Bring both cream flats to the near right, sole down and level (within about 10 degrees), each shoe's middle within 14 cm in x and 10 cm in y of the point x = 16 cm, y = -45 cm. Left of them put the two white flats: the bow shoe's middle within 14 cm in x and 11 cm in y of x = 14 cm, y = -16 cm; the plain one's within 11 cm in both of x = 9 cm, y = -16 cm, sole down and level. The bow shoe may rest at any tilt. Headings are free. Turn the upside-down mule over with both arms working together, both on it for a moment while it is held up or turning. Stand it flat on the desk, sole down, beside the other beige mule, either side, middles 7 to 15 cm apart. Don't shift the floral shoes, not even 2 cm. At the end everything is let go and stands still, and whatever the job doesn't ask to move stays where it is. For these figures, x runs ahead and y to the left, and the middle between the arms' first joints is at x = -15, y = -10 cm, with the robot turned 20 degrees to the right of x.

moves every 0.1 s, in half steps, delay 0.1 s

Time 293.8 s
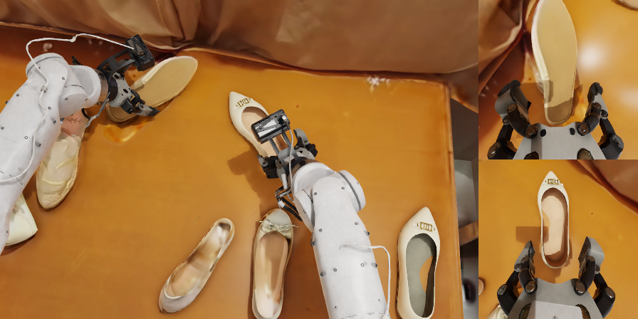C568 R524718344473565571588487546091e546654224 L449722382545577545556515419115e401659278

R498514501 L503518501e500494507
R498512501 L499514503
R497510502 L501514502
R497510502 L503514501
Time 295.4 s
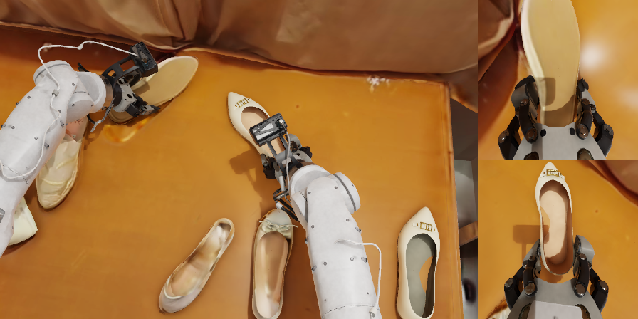C568 R524722345473566570588487546060e542652226 L449727382544577545556515419074e403658279

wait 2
R500472500498502501490 L502472492499498498490
R498446501 L503442486
R509442480502508503490 L508430479511504495490
R520456455502514503490 L513434471524508493490
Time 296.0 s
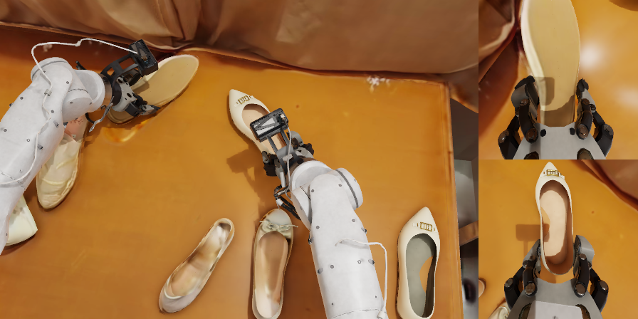C568 R525716344475567570589487544060e546654223 L451721379545577545557514419074e400659276

R523476446501512502490 L512456462520510495490
R521484445503514501490 L512468462519510496490
R523492442501518502490 L513470467522510494490
R525500438501516502490 L514474466522512494490
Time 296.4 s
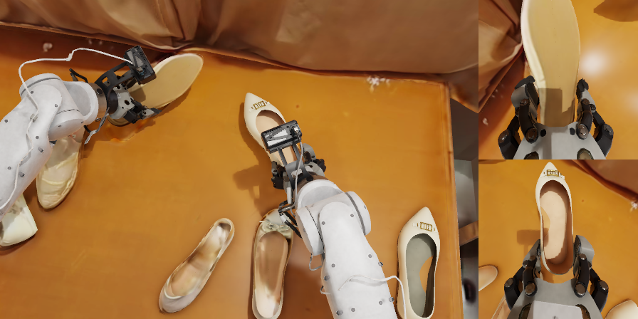C568 R530711333483566573594488533060e556662210 L454712372552567553552524418074e391662267

R527500437501516502490 L514476466523512495490
R529500436500518500490 L514476466523510495490
R527500437500518500490 L514478466520510495490
R525498438500518500490e508524437 L514478466520510495490
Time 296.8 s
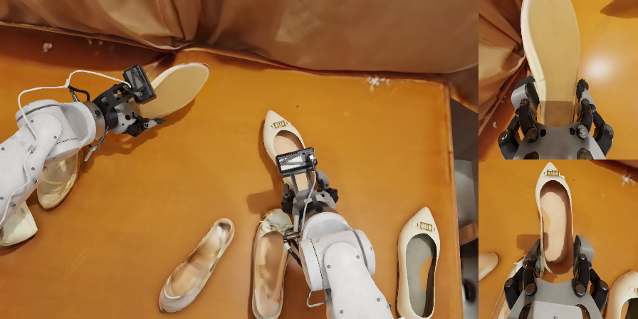C568 R537712320493567574597488520060e561667197 L458708365559556558547535419074e385663258

R529498436502518499490e506522436 L514476466522512494490
R528498438501518502490 L514476466522512494490
R530500437501518502490 L514476468523510495490
R530498437502518499490 L517476466523510495490
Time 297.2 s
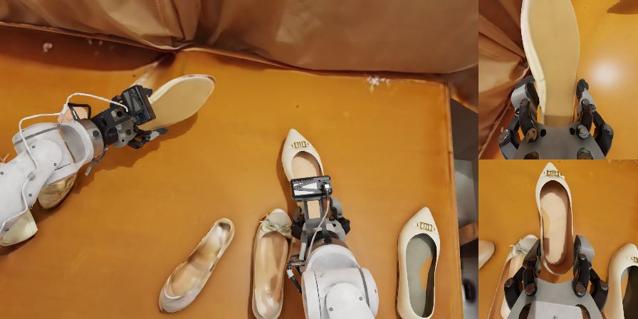C568 R543711307503566575599488506060e563671185 L462703358566544561542546422074e380663252

R527502437500518500490 L517478466520512495490
R527500437500518500490 L516480465520512495490
R532498436500520500490 L515478467522510494490
R530500437500518500490 L519478465522510494490
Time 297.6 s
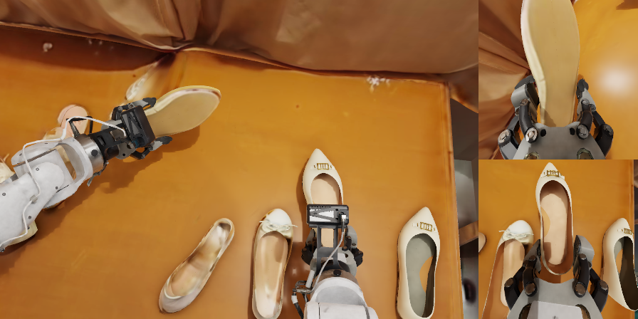C568 R549712294514566573599488492060e565671173 L465699351572531562538557427074e377662247

R530500437500518500490 L519478465522512494490
R531502435500518500490 L519478463522512494490
R529502440500516500490 L515480467520510495490
R524520451502514499490e490502452 L520474460524512493490
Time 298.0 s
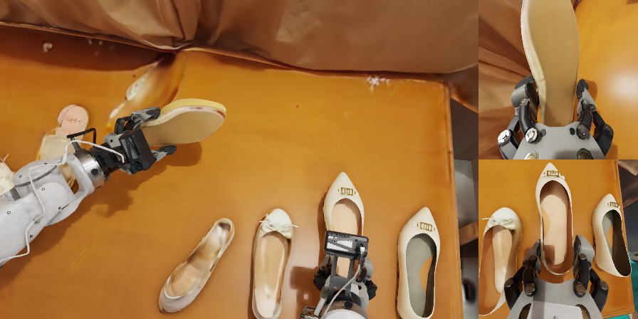C568 R555712280524567570597488479060e567671163 L469695344578518560535567434074e375661244

R520534460502512499490e480506456 L525468452530516491490
R510542470498508501490 L525474452526514493490
R507534489 L520478460522512494490
R504524500 L517478466519510493490
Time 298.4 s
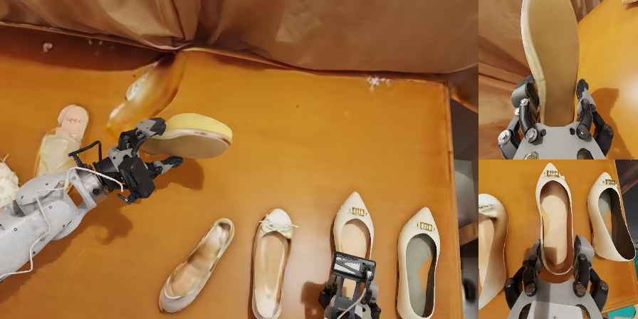C568 R559718273529567569595488472060e564671156 L474690335584502554533577445074e375661241

R501520502 L514482473517508494490
R498510501 L510486478514506496490
L510488482511506498490
R498500501500500500520 L508488486511504498490
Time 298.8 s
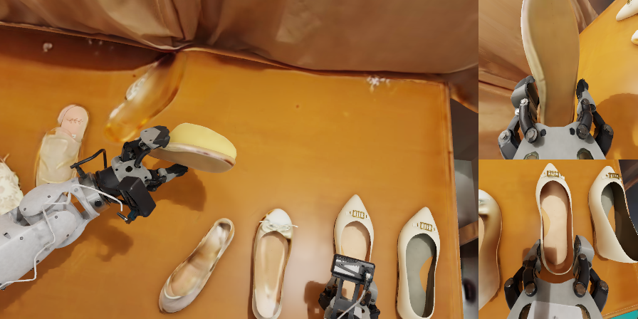C568 R559722273529567569595487472060e563671155 L477687329587494548532582452074e375662240

R499502503502500499520 L506486487510504497490
R499470503508500498517 L505490490508504498490
R498442501512498497500 L505492492506502499490
R494428506513498502500 L504492495
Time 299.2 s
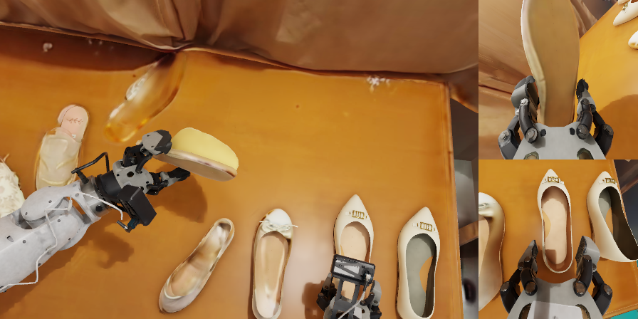C568 R559718273529564571595488472079e564671154 L478685326589490545532584456074e375662240

R489430509510498508500e498500492 L504490495503502498490
R487428513509498511500e495504499 L504492495
R475438520500500523505 L503492493506502499490
R464450526492500533505 L503490493506502499490
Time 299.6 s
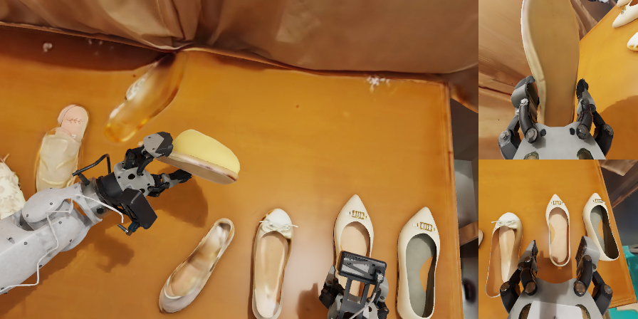C568 R556704275524562575596496472080e564671154 L479684325589488544532585458074e375662239

R465448535493500535506 L504492495504502500490
R468454536493500535500 L503490493506502499490
R470460535490500534505 L502490496
R470464532490500534500 L500494500
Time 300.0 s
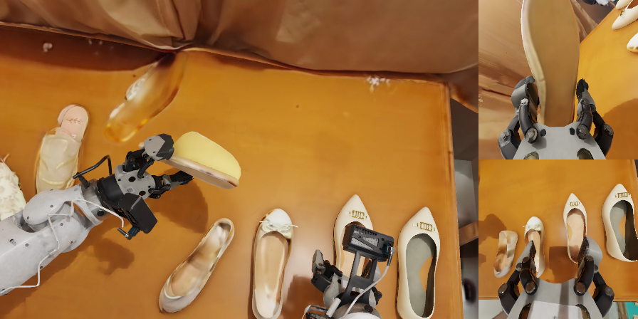C568 R548696280506572569594519472087e564673164 L479684323590486542532586460074e375662239

R470462532490500534505 L501496502
R471464529488500535500 L501496502
R472462531491500536500 L501494502
R472464531491500536500 L499494503
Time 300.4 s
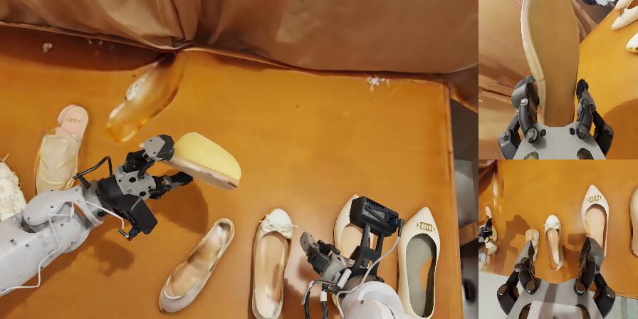C568 R541689286486577563587540471092e562673176 L479684323590486542532586460074e376662239

R471466529488500535505e513480553 L499494503
R469466530488500535505e519476551 L499494503
R475466529489500532506 L499494503
R470466528488500535500 L499494503
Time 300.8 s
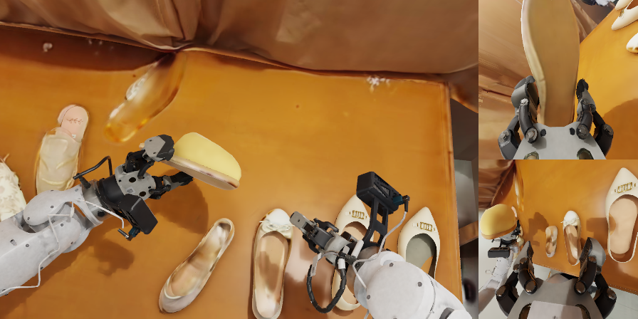C568 R534683291465575556574559467096e563670187 L479684323590486542532586460074e376662239

R469464530488500535505 L499494503
R468466531487498536500e507476543 L501496502
R466464530487498536505e512474539
R474468530487500533500
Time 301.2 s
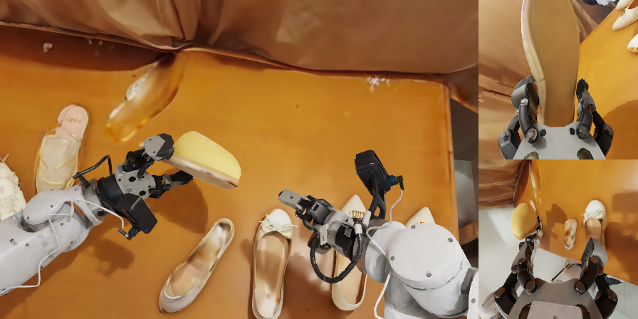C568 R527676296445568548556573461102e562668196 L479683323590486542532586461074e376662239

R466466530488500535505
R464464529488500535500
R457466533488500535505e491482536
R450468537488500538500e491480536
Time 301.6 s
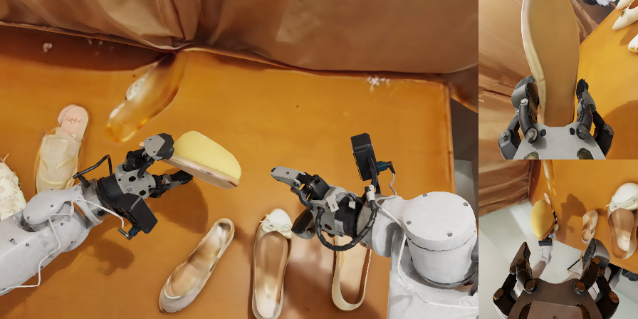C568 R519669302429556543537581455108e559665204 L479683323589486542532586461074e376662239

R447494537491500524500
R440512536494498513500
R449514524496498509500
R455518522
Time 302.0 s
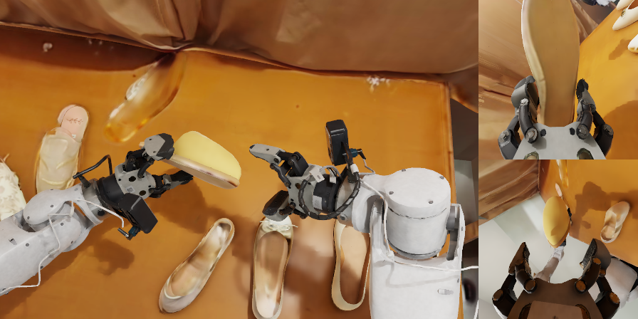C568 R509668309421546540524583450110e555663210 L480683323589486542532586461074e376662239

R455522522e487498513
R463520516e495496510
R472518512
R473516514
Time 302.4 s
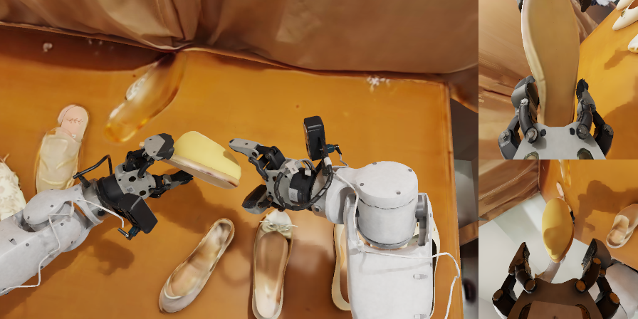C568 R501671312420545540522583450110e551663212 L480683323590486542532586461074e376662239

R474514511
R481512507
R485510507
R485508507
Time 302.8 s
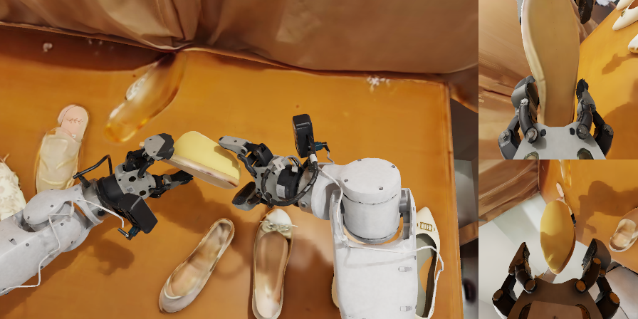C568 R497673314420545540522583450110e549663214 L480683323590486542532586461074e376662239

R485508507
R487508506
R487510506
R489508505
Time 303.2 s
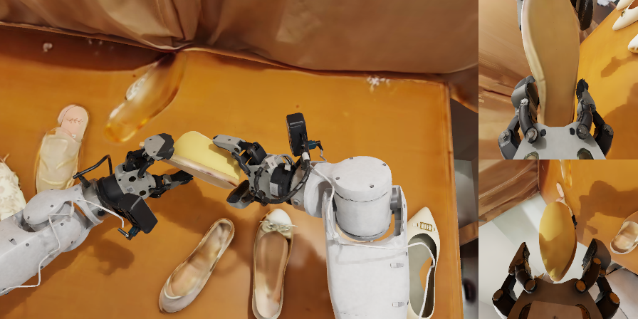C568 R495675316420545540522584450110e547663215 L480683323590486542532586461074e376662239

R492504502500500500460e504496502
R497502502500500500460e507496500
R503504501499500498460
R501502502500500500460
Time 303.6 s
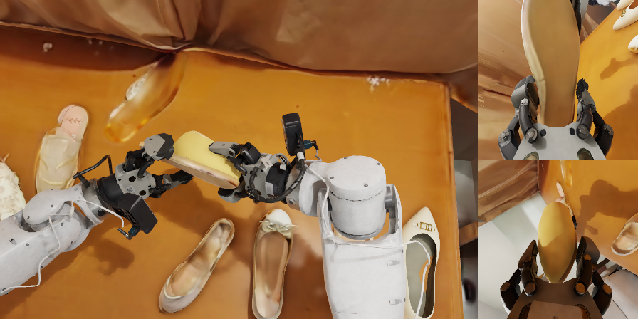C568 R493675316420545539522583450075e547663215 L480683323589486542532586461074e376662239

R501502502500500500460
R501502502500500500460
R501502502500500500460
hold
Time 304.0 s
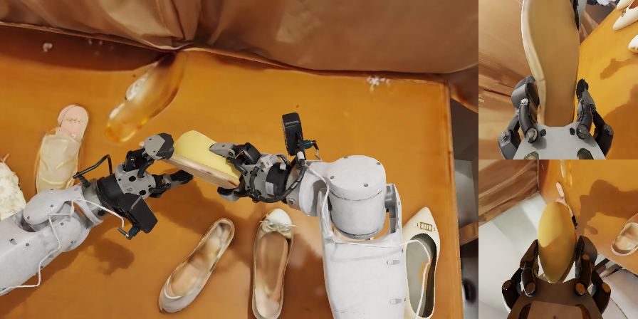C568 R493675316420545539522584450071e547663215 L479683323589486542532586461074e376662240

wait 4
L500500500500500500540
L500500500500500500540
L500500500500500500540
R499496498 L498500501500500500521
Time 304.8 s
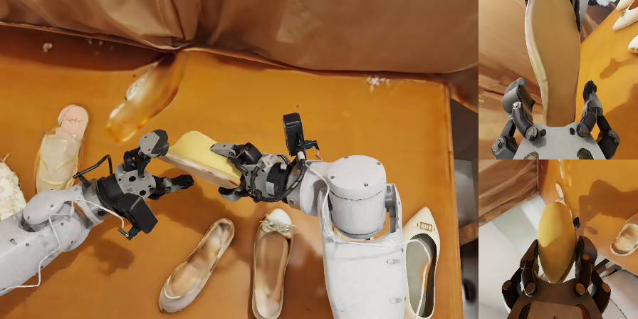C568 R494676316420545539522583449071e547663215 L480683323590486542532586461106e376662240

R499496498 L498500501500500500507
hold
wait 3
L472506489
L445510475498500501500
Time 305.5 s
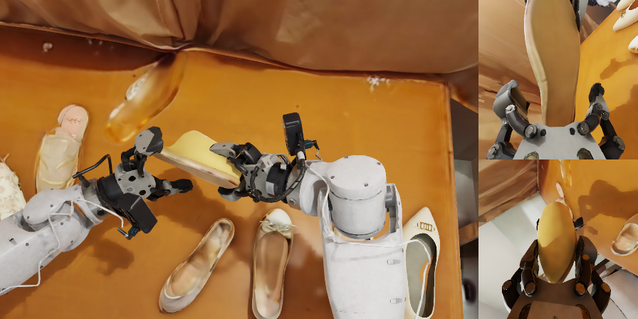C568 R494676316420545539522583450071e547663215 L479682323590485542533586461119e375662239

L460512480
R500500500515492491490 L479504492486508508500
R500500500532482483490 L483496499473514514500
R500500500553470472490 L484492505471514518500
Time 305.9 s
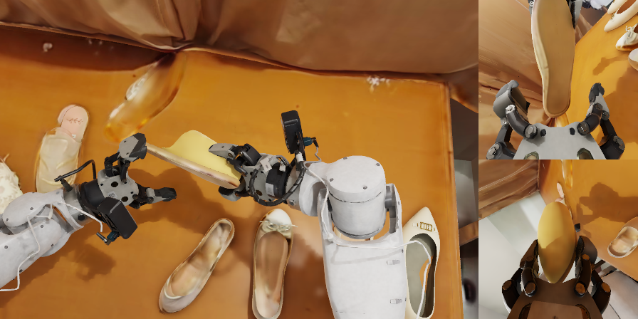C568 R493675316420545540528586458071e548662215 L472684320592492539528584453119e369656238

R503502501570462465490 L491492505471516518500
R503504501573460463490 L497490507473516517500
R503502501572460461490 L496490509473516517500
R503502501572460461490 L503490510473516517500
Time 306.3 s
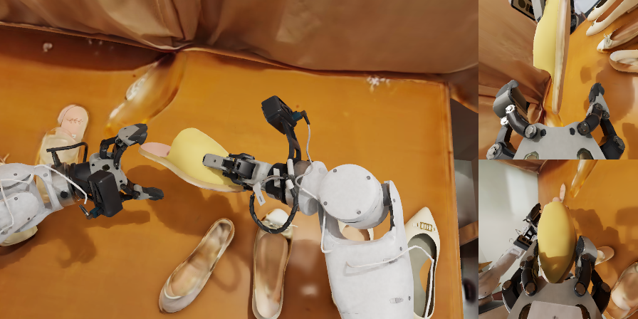C568 R493675316420544540553583515071e553660215 L470683321595511528512573432119e363647245

R501500502573460463490 L507490515475514517500
R501500502572460464490 L517498513486508511500
R501500502565464468490 L525504511494504506500
R502498503543478479490 L521506504
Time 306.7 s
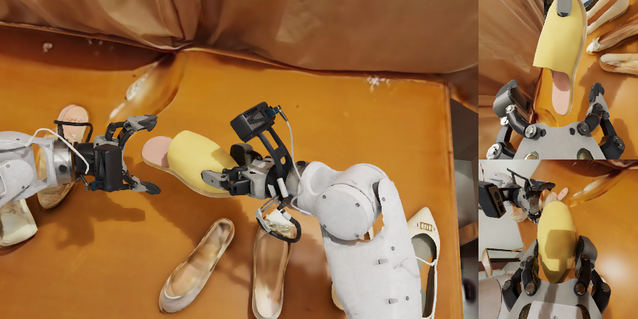C568 R493675316420545540558544568071e557657215 L472682324596524518499562422119e363644253

R501498502540478481490 L518502506497500499495
R501498502547474476490 L516506504497500499495
R501498502543476479490 L515506502
R500498500526486489490 L510504501
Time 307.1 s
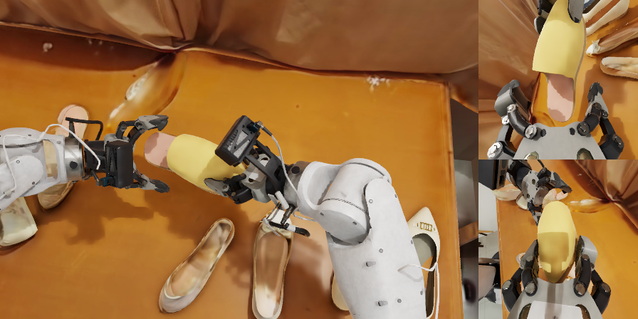C568 R494675316420545540548509587071e559656215 L476682325596524517499561421116e365646256

R499496503529484487490 L510506501
R501498502541476480490 L513506502
R498498501546474479490 L514506501
R498496501530484489490e527476502 L510506501
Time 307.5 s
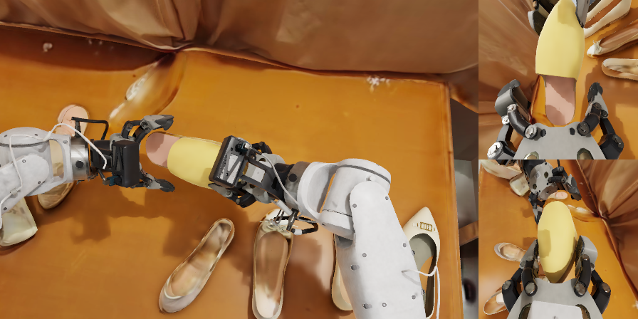C568 R494675317420545540534479592071e560655215 L478683325596524517499561421115e367647256

R501500497527484486490 L504504500501500502460
R503500501534480482490 L500504500501500502460
R499498498520488490490 L502502499500500500460
Re513486502 L500502500500500500460
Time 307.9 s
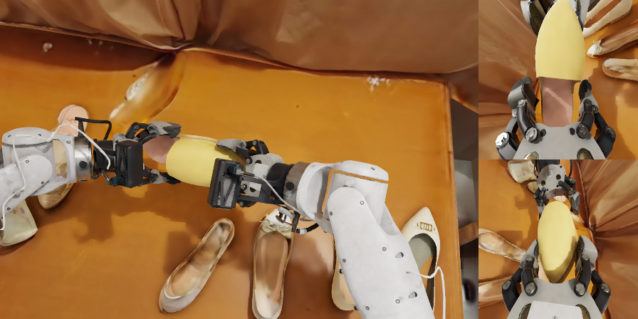C568 R493675317419544539519457588071e563652215 L479683325596524517498561421080e367648257

Re511488503 L500500500500500500460
L500500500500500500460
L500500500500500500460
L500500500500500500460
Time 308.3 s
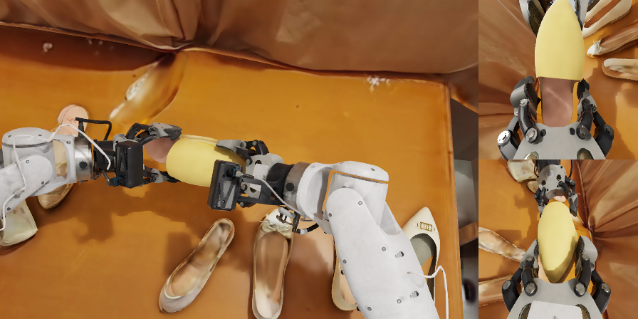C568 R493675317419544540519456588071e565651215 L479683325596524516498561421076e367648257

hold
R500500500500500500538
R500500500500500500538
R500500500500500500531
R500502500500500500511
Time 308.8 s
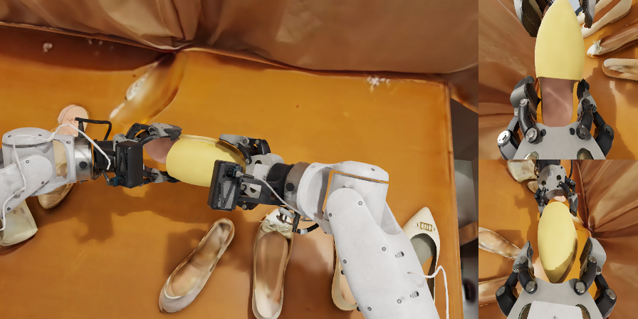C568 R493675317419544540519456588101e565651215 L479683325596524517498561421076e367648257

hold
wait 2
R515492493
R531484486
R549474480
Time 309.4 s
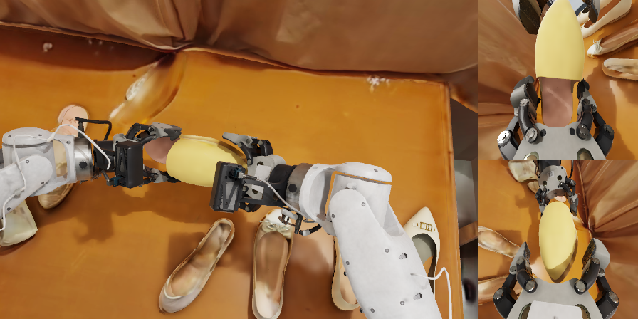C568 R495674315419544539519456588107e566650214 L479683325596524516498561421076e367648257

R557468475e556460473
R541476482e551454483
R537484484 L496502500497496499490
R536480478 L491506501493492500490
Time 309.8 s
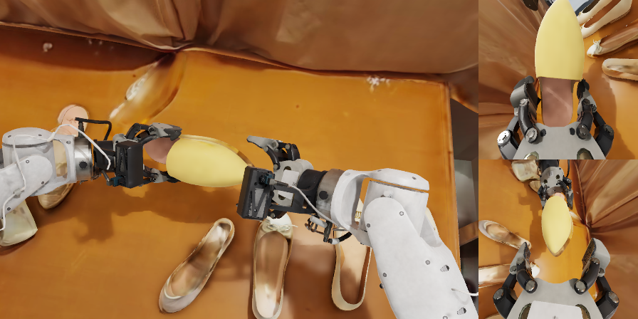C568 R504669311419544540519456588107e575644209 L479683325595524517499561421076e367648256

R540478481 L485508502489486497490
R534478486e533460485 L482510501489484497490
R525482487e530454489 L475514501483478499490
R526488489 L469518503477472497490
